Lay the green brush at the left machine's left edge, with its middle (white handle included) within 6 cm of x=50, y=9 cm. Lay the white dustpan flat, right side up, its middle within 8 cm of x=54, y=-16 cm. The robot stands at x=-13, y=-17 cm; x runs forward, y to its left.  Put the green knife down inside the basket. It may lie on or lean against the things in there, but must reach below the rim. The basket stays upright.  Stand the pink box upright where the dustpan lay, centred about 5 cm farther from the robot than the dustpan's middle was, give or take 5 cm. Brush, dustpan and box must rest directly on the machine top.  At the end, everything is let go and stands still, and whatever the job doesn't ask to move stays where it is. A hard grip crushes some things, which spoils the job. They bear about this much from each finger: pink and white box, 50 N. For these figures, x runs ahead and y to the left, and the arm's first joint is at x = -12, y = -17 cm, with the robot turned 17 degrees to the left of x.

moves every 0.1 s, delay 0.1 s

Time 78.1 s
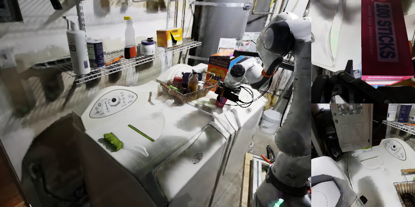C530 R626637540522567571414479547086e620525413

hold
hold
hold
R501500500500500500460
R501500500500500500460
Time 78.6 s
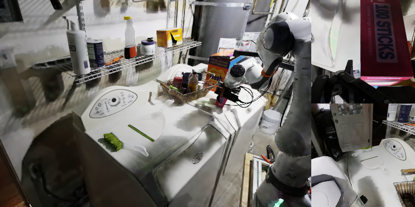C530 R626637540522567571414479547086e619525413

R501500500500500500460
R501500500500500500460
R501500500500500500460
R501501499500500500460
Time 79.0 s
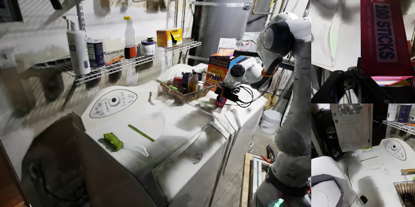C530 R626637541522567571414479546057e619525413

R500501499500500500460
R500501499500500500460
hold
hold
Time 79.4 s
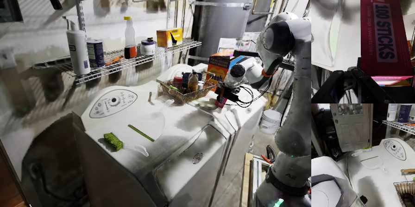C530 R626637540522567571414479546057e620525413

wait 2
R500488499
R500474499
R499460498
R497446495
R486450483500499498490
R475461470499499497490
